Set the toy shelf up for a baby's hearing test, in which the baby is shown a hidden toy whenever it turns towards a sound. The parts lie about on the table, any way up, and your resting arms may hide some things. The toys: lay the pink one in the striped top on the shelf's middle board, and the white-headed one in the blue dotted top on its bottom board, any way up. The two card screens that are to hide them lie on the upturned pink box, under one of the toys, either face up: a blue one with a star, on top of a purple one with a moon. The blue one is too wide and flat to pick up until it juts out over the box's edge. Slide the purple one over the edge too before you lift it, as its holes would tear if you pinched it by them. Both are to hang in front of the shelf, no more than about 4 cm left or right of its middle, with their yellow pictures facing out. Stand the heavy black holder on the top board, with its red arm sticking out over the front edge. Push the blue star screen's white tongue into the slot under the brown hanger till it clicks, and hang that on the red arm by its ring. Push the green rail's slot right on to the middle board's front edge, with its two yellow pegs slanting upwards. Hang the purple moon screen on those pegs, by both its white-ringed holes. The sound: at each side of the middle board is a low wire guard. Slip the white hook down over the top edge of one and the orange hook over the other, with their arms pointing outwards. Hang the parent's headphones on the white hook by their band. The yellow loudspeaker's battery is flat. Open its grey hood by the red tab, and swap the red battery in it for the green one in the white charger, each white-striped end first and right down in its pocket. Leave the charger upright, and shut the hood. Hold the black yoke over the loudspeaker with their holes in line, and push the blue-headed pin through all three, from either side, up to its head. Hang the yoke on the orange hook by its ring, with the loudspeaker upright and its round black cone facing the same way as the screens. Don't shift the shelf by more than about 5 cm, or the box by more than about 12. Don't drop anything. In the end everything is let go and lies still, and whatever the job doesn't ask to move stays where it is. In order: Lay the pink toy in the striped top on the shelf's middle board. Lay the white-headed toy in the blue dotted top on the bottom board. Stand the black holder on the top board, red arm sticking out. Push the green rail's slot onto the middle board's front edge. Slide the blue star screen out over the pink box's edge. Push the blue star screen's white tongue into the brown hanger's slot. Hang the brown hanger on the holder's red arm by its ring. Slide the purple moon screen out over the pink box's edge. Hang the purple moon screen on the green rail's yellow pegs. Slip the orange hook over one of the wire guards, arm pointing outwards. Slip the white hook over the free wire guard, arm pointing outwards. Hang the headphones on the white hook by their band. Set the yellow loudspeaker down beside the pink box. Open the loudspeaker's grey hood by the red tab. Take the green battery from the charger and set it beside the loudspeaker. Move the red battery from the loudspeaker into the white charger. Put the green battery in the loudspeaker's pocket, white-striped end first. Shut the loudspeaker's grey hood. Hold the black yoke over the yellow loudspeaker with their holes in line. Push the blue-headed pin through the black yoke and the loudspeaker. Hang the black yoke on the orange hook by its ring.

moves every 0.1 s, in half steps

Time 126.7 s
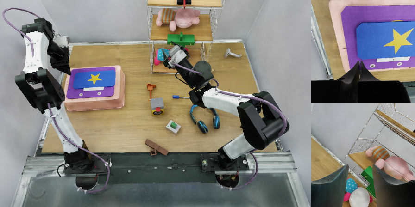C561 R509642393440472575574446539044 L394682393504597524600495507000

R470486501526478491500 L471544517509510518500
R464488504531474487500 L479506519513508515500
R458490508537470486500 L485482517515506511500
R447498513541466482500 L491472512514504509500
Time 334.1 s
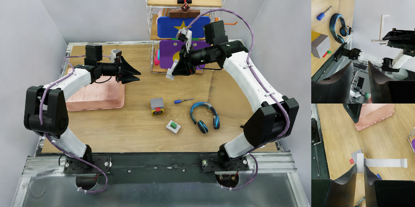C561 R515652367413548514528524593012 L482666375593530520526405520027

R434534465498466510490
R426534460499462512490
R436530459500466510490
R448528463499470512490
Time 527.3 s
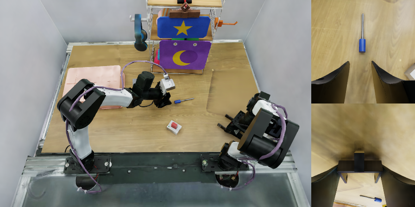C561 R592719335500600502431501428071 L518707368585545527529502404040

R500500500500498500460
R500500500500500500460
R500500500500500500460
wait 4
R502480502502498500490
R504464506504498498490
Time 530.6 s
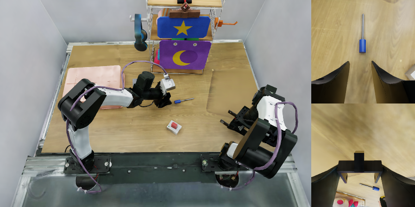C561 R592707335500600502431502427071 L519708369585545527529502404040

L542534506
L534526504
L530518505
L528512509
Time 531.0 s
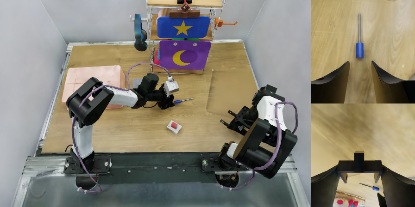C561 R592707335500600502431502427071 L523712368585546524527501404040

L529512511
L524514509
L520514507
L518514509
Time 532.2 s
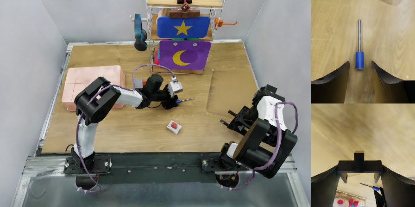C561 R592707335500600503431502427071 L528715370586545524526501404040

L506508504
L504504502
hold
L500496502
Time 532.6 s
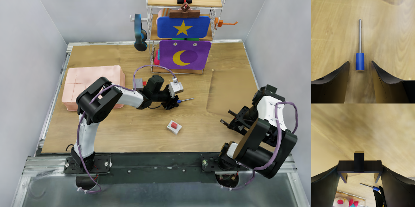C561 R592707335500600503431502427071 L529716370586545525527502404040

hold
hold
hold
L498500500500500500460
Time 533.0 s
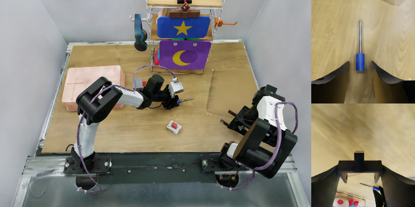C561 R592707335500600503431502427071 L529716370586545525527502404040

L498500500500500500460
L500500500500500500473
L500500500500502500486
L500500500500502500486
L500500500500500500486
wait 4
R484500505504488502490 L500470502502500498490
R468498508510478504490 L500440502504500496490
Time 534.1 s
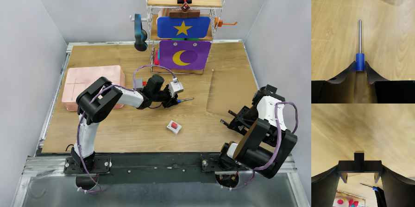C561 R592707335500600503432502427071 L529716370586545525527502404015

R459498510512472505490 L502422502504502496490
R445494515516462505490 L488408493504494496490
R437496517518454507490 L477402489502486498490
R429498517520448507490 L457430480500470500490
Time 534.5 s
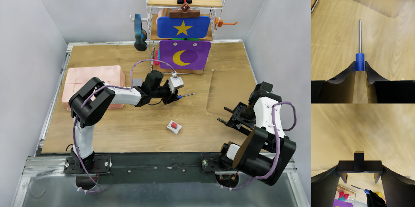C561 R587703339501599513445511417071 L529704371586541529530504405015

R427498516520446507490 L437468469496458502490
R425500514520446507490 L424506460492448506490
R427500514522446505490 L424516466492444504490
R429500515522446505490 L425496480498440500490
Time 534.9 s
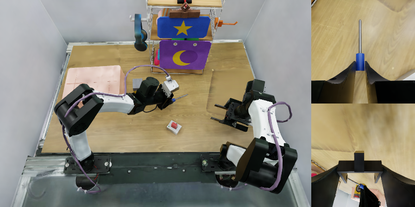C561 R578701343496597524467521408071 L519704365577546543548503412015

R429500515522446503490 L428476489504436494490
R431496519522444503490 L426466490506436492490
R431498519524444503490 L424470490506434492490
R431498519524444503490 L420478488504434494490
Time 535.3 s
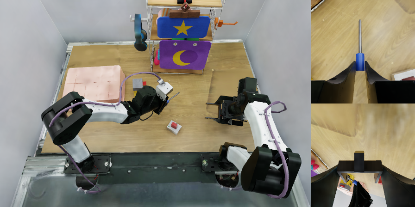C561 R569698347490594533491532406071 L511701361564544563569504427015

R431496519526444501490 L416486488502434494490
R431494521526444501490 L413492486502434496490
R431492521528446499490 L405500483500432498490
R433494523528446499490 L401510481500432502490
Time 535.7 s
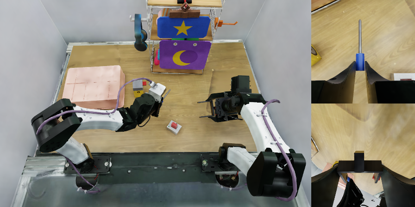C561 R561695350483590540511542410071 L505697359550540577583502445015

R433492525528446499490 L397518477498432504490
R433492525528446499490 L393526475498432506490
R433492525528444497490 L389532475498432506490
R433490525530444497490 L387546474498432510490
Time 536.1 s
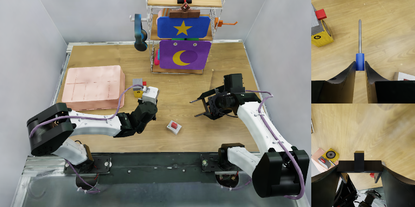C561 R551693353474585546535553423071 L495697355526540588596499472016

R433486527532444498490 L385558474497434514490
R433482529536444498490 L389554475499436512490
R431480529538444498490 L391548475502438510490
R428478531538444500490 L411534482504454510490
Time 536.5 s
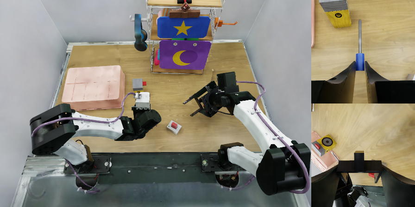C561 R543691355465579550553561441071 L485703352504543590600498496016

R430476531540444500490 L430518491506468510490
R428476533540444500490 L450506498507480512490
R428470533542444498490 L458504500507486512490
R426468534544444500490 L464504498505488514490
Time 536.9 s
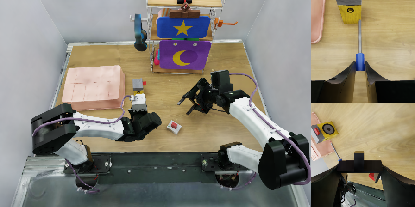C561 R535690358456574551566565463071 L482704351497542591600496505016

R426462534546444500490 L466504498505490514490
R426460536548446500490 L468504498503492514490
R424460534548446500490 L478502499503496512490
R422460534550444502490 L486500499502498508490
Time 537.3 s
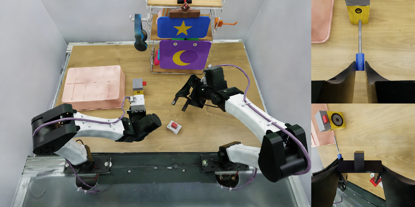C561 R527687361446567551573567489071 L478704351492540591600501508016

R424462534550444502490 L492502500
R424462532552444503490 L496502500
R422460530552446503490
R421458528554446505490
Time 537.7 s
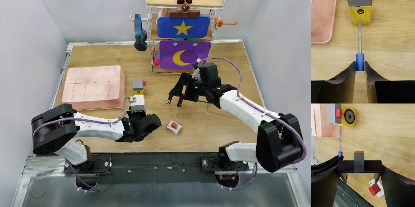C561 R519686364437560549574565516071 L478704351491540591600503509016

R421458528554446505490
R423458528554446507490
R423458528554446507490
R423458526556446507490
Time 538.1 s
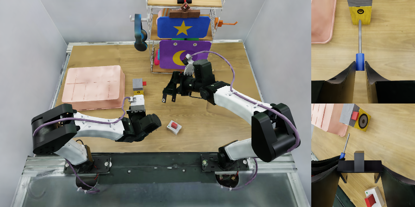C561 R511684367427552545569559542071 L478704351491540591600503509016

R421460522556446507490
R421460520558446507490
R421462520558446509490
R423462520558446509490
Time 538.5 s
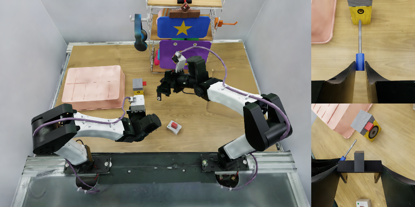C561 R503682370419544538558548566071 L478704351491540591600503508016

R423462518558448511490
R423464516558448511490
R421464512559448513490 L504500500
R421466512559448513490 L504500500
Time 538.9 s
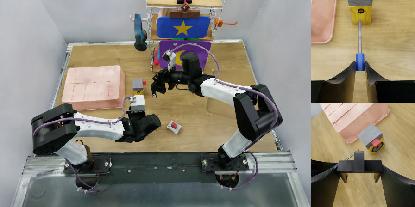C561 R495681374412536530543533584071 L477705351491540591600503508016

R423468510559448513490
R425468510559450515490
R426470508559450515490
R426472506559450517490
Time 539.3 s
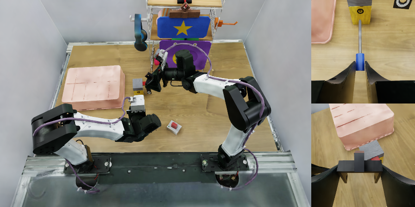C561 R488680377406528520525515596071 L478705351491540591600503508016

R428474504559450517490
R442476497547460514490
R448478493543464514490
R452480490539466514490
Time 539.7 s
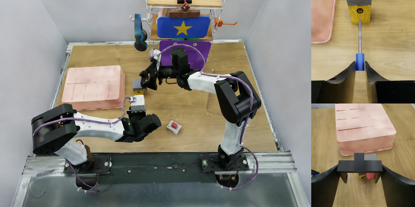C561 R482679379403522511511497599071 L478705351492540591600503508016

R452480492537468514490
R458488490531470512490
R463490488527474511490
R463488488527474511490
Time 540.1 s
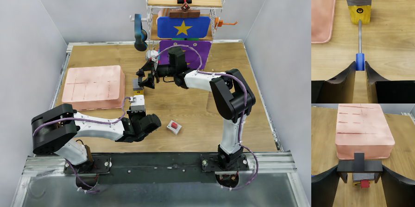C561 R479679381402519506504487599071 L478705351492540591600503508016

R463488488525474511490
R463490488525474511490
R467492486524476509490
R473494485518480509490
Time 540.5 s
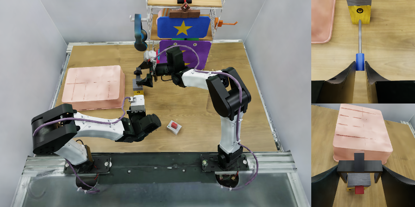C561 R476679382401516501498478598071 L478705351492540591600503508016

R477494481514484507490
R479494481510486506490
R481494481510486506490
R481494481508488506490
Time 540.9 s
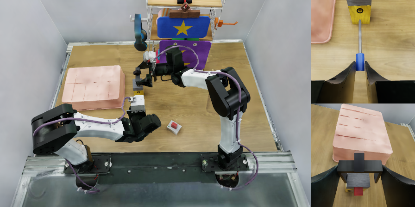C561 R475679382401515500496477597071 L478705351492540591600503508016

R483494481508488506490
R485496483506490504490
R490498490504492502490
R496500496
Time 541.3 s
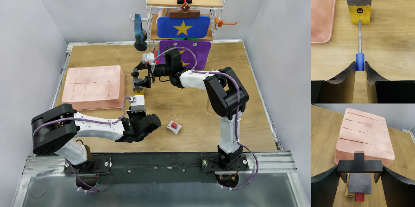C561 R473678379401513495492473596071 L478705351492540591600503508016

hold
hold
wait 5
R504518504 L500502506502498498490
R508532506498504500490 L500506510
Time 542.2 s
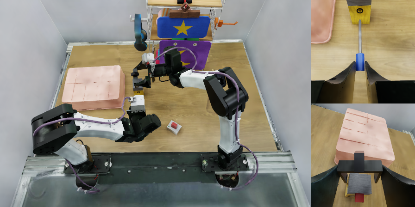C561 R473678379401513494491473596071 L478705351492540591600502508016

R508538506 L500506510
R506540504 L498506508
R506538500 L494506506
R508536498 L494504506
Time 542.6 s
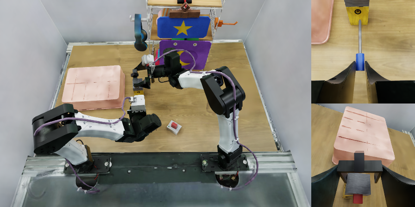C561 R472681381401512495491471595071 L479705351493539592600501507016

R508536496 L492506506
R508536496496502498490 L494506506
R508530498 L494506504
R508524502496502500490 L496504502
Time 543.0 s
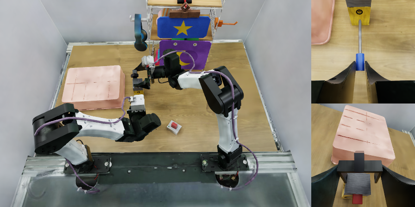C561 R472683381401512495492471595071 L478705352492539592600502508016

R508522504
R508520506
R510522508490502498490
R510524510482504495490
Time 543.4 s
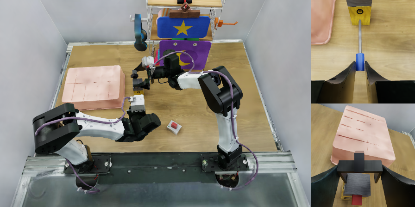C561 R471683381401511494491470595071 L478705352492539592600502508016

R509526512476504495490
R511528515472504495490
R513530515470504493490
R513532515468506492490
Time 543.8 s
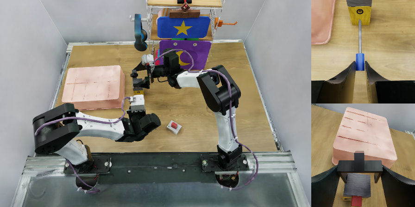C561 R471683382401510492490475596071 L478705352492539592600502508016

R513534515466506492490
R513534515464506492490
R513534513470506493490
R514532509476506491490
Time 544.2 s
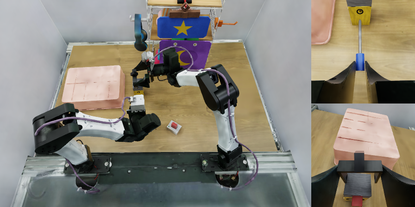C561 R471683383401509491489483598071 L478705352492539592600502508016

R514532507480506491490
R514532507482506491490
R514532507482506493490
R514530505484506493490
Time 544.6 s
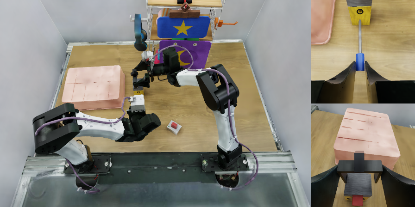C561 R471683384401510491490485598071 L478705352492539592600502508016

R512530505486506493490
R510528502490504494490
R508528500492504494490
R506526500492502494490
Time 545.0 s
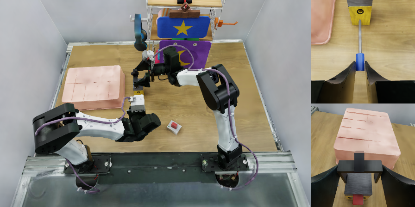C561 R472683384401510492490488599071 L478706352492539592600502508016

R506526500494502494490
R506524500494502496490
R506524500494502496490
R506524500494502496490
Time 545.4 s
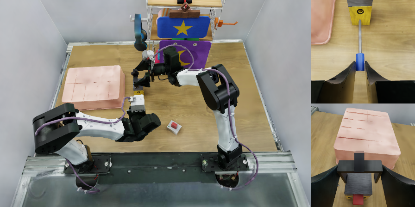C561 R472683384401510492491489599071 L478706352492539592600502508016

R506524500494502496490
R506524498496502496490
R506524500496502496490
R506524498496502496490
R506524500496502496490
R506524500496502496490
R504510492502502496490 L504498498
R505498488506502496490 L504498496
R505488484510502498490 L506498494500498502490
R505484482514502499490 L506498494
R505478478516502499490 L508496494
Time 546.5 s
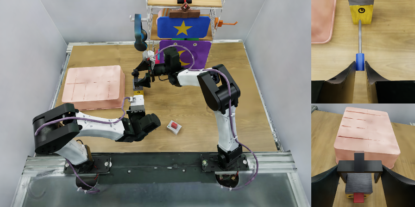C561 R472683384401511493491487599071 L477706351491540591600503509016

R501472478518500499490 L510494498
R499468476520500501490 L512492501
R497468478520498501490 L514492501
R493464476524498503490 L514492501
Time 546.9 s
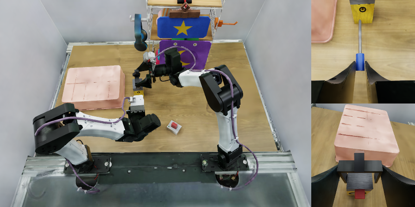C561 R474683383401513494492484598071 L477706351490540591600504509016

R491458474526498503490 L514492501
R491458476526498503490 L508494500
R489446479526498505490 L500496502
R487434481524496509490 L496496502
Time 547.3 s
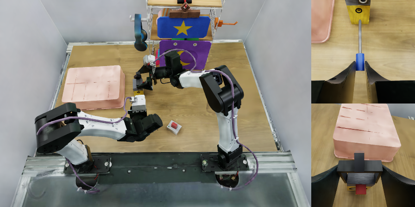C561 R475688383402517497494483598071 L479705351491540591600503509016

R485428481523494511490 L496498502
R483426481523494513490
R483424481523494513490
R485426483521494513490
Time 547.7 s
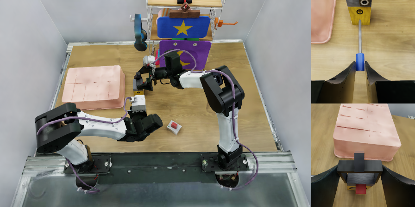C561 R475687382402518497494481598071 L478705351490539591599503510016

R485428485519492513490
R488442491517494511490
R494466500512496509490
R498488502506498504490
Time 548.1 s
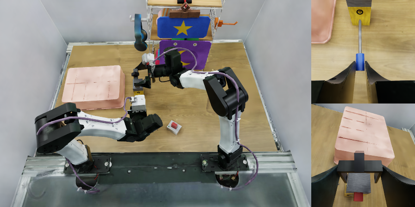C561 R473679380401513497493473596071 L478705351490539591599503510016

hold
R502504502
R500506502
R502506502
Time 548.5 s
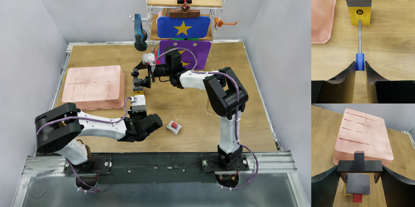C561 R473678380401512496493472596071 L478705351490539591599503510016

R502506504
R502506504
R500506504
R500506502
R500506502
R500506504
R500528502496502498490 L496502500500504498490
R500546500494502496490 L492502500500506496490
R500552500494502496490 L490504500500508496490
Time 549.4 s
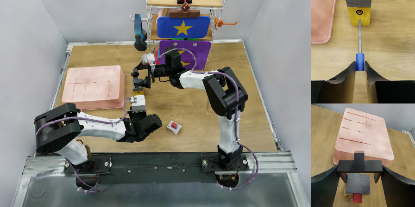C561 R473679380401512496492472596071 L478705351491539592600503509016

R502550500494504496490 L492502498500506498490
R504544498 L500500500498504496490
R504534498500504500490
R504530500 L500504500
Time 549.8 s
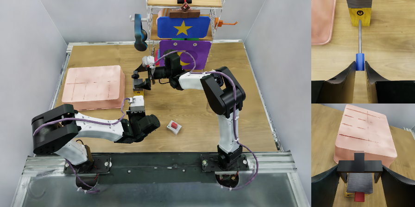C561 R473683380401513496492473596071 L478705351492538592600502507016

R504532500 L500504500
R504532500 L498504500
R506524506498504498490 L498504500
R506518510500504500490 L498504498
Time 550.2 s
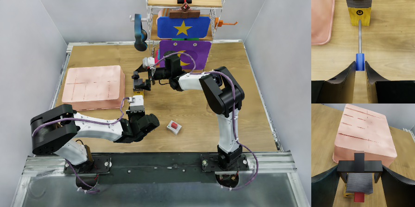C561 R473684380401512496492472596071 L478705351493539592600501507016

R506516510
R502516510
R504516510
R503516512492504498490
